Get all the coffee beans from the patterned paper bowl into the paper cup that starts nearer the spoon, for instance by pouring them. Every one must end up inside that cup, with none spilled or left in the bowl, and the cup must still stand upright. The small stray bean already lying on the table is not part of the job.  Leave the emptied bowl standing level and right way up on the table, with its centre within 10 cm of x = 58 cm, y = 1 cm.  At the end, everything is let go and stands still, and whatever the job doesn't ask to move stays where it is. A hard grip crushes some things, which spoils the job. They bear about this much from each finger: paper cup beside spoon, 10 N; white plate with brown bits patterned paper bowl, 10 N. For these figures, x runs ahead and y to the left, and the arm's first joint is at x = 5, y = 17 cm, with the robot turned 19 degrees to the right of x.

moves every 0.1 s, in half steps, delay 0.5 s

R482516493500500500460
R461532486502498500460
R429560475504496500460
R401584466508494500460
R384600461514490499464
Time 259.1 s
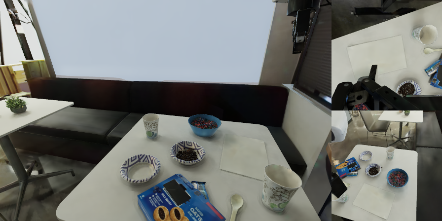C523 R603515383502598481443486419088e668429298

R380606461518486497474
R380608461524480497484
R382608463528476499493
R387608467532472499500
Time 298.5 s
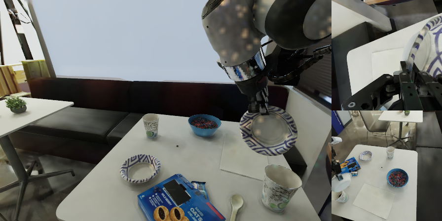C523 R575554364556580523456552427009e626426316

R445556562472516545500
R445560562474516545500
R442566558476516545500
R442568556478518545500
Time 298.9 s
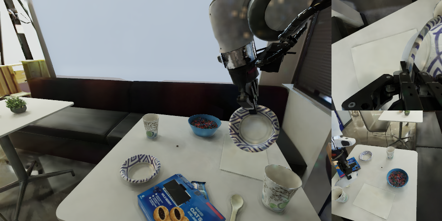C523 R571558373540592503440528425009e628426320

R444572554480518547500
R446574552482518547500
R450578550484518547500
R452580548486518547500
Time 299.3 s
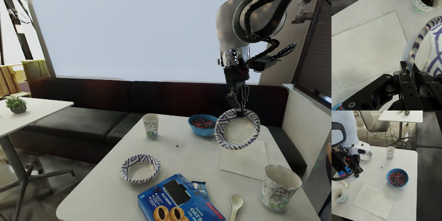C523 R564566380515597482428498431009e624428329

R450584542490518548500
R450588538490518548500
R449592534492518548500
R449596532494520546500
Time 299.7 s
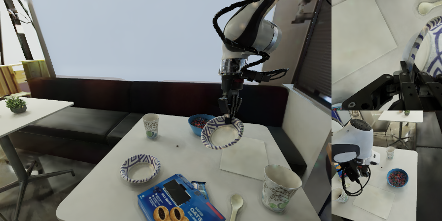C523 R556576385489595469423472442009e620433339

R445600534498518540500
R443604536499518534500
R452602538503512520500
R462598538506506510500
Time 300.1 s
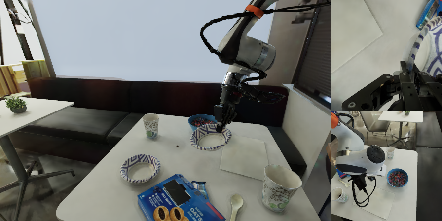C523 R549587387462585463428448454009e617440352

R477586533508502502500
R487572529510500500500
R497556524510500498500
R503546522510500498500
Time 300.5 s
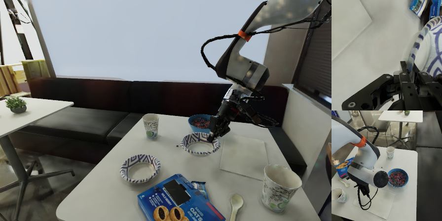C523 R541600388443573463435432465009e616451365

R507534520510500496500
R509526520510498496500
R509520518510498496500
R511516518512498496500
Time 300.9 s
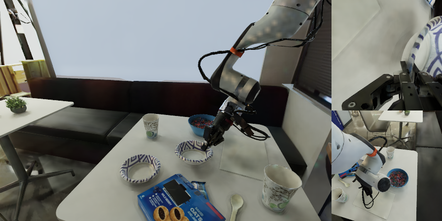C523 R537610390441572464437430466009e614461373

R511514516512498496500
R513514515510498496500
R513512513510498496500
R510512512508498496500
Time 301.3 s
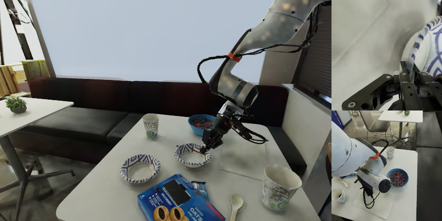C523 R537613390440571464437430467009e614464374

R506508508506500496500
R504506504
hold
hold
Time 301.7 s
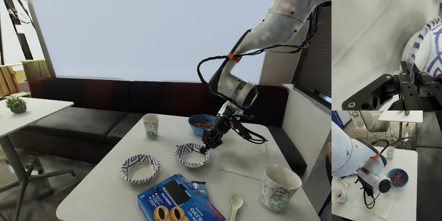C523 R537613391441572465437431465009e614464375

hold
hold
hold
hold
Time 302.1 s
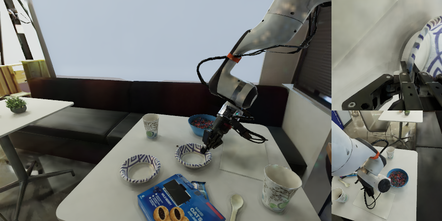C523 R538615392442574467436433463009e613464374

hold
R500498498500498502518
R500496498500498502518
R504490502500500502515
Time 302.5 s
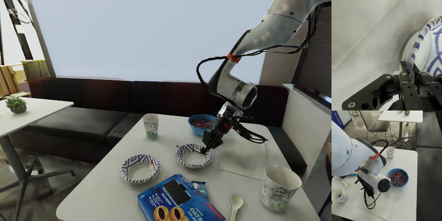C523 R538615392442575467435433463009e613464374

R510482506498500500506
R520464511
R531444515
R541408516
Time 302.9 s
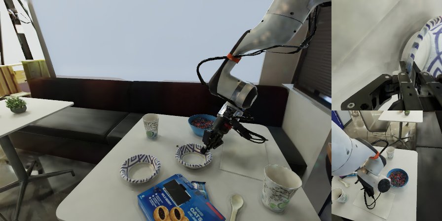C523 R538615393442575467435433462021e613464374

R553380514
R556358508496498500540
R558346500496498498540
R552354490494498496540
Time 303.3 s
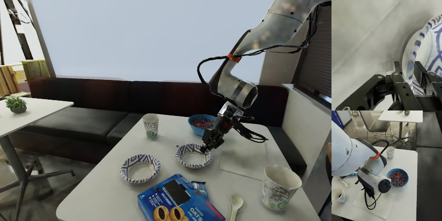C523 R539614395442575468435434462026e614462373

R545368482494498494540
R537410474494498494540
R533448473494498494531
R529478471494498494522
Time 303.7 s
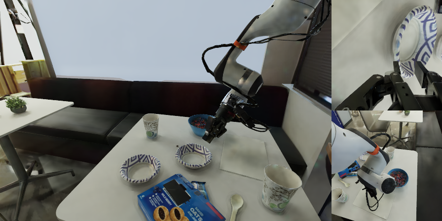C523 R543598401440574469437433462039e618453367

R527494473494498494513
R523496477494498496500
R521494481494498496500
R517492485496498496500
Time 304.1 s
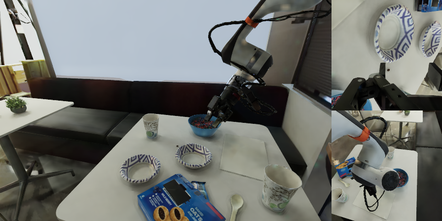C523 R546583402440574469437433461075e622443359

R512490492
R506492496
R500494498
hold
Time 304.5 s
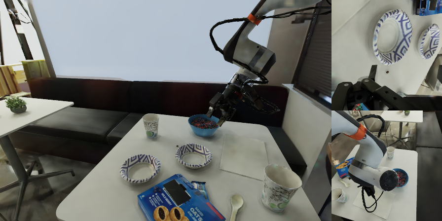C523 R547583400441574468436433462088e622442357

hold
R498504500
R496504500
R496504500
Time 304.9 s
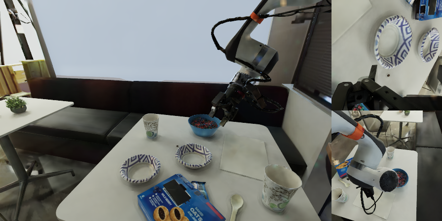C523 R549582399442575467436433462088e623441356

R496502500
R496504500
R498504502
R498504502
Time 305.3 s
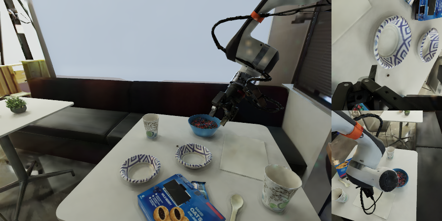C523 R549581398442575467436433462088e623440356

R498504502
R498504502
R498504502
R498504502
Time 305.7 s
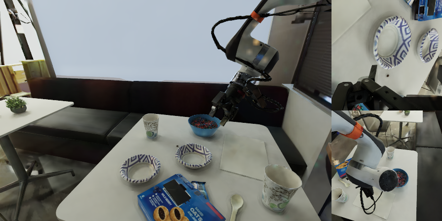C523 R549581398442575467436433462088e623440356

R500502504
R498502504
R498502504
R498500504
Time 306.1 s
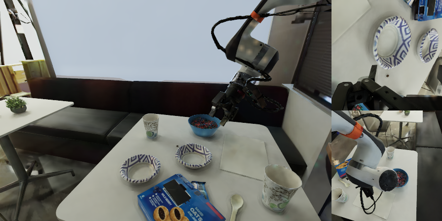C523 R549581398442575467436433462088e623440356

R498500504
R498500504
R498500504
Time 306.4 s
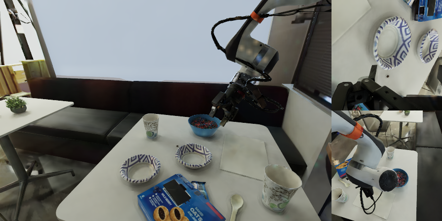C523 R549582398442575466436433462088e623441356

R498500504
done
